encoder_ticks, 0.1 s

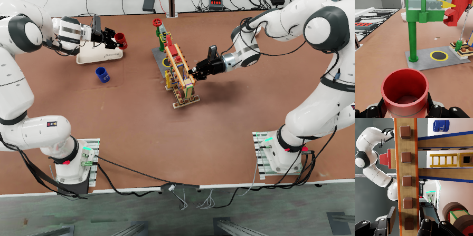R joints 10 22 16 -137 94 99 -67, 320 -76 211, -29 96 0, -3 -1 -100, 41. L joints 9 40 -11 -103 -71 124 136, 660 312 107, 11 -86 -49, -99 -12 -2, 61. Camera -257 11 1030, 39 -1 -92, -5 -100 -1
2157,2298,2229,494,3118,3169,1287,41,2145,2500,1923,880,1243,3456,3592,61

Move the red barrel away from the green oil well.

2157,2298,2229,494,3118,3169,1287,40,2162,2550,1947,944,1287,3408,3579,20
